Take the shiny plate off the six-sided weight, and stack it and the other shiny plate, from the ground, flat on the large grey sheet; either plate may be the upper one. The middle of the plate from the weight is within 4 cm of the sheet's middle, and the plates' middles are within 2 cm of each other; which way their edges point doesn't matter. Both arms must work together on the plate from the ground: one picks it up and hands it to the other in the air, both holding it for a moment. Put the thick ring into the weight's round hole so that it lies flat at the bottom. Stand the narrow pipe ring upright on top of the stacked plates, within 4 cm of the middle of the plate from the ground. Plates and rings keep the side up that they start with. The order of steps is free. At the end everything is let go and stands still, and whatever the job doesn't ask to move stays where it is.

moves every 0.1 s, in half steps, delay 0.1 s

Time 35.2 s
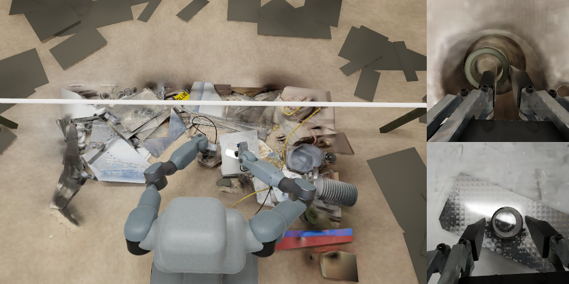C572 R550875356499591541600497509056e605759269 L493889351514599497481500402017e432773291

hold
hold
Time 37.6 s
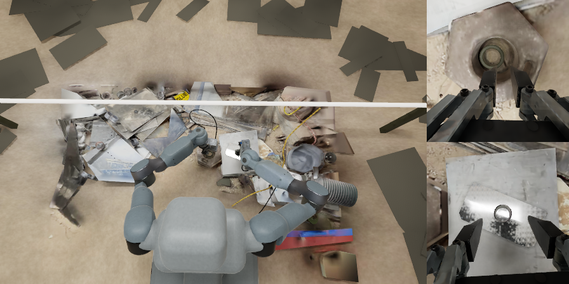C572 R550853352499591541600497509060e614751265 L494863351514599497481500402017e418767294

hold
hold
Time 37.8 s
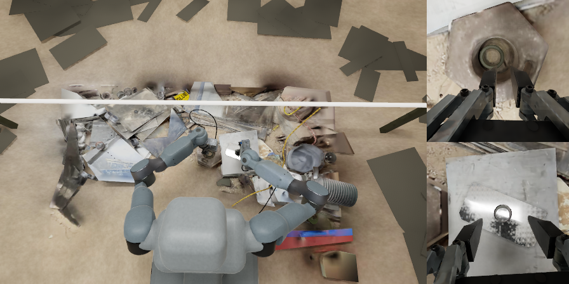C572 R550853352499591541600497509060e614751265 L494863351514599497481500402017e418767294

done
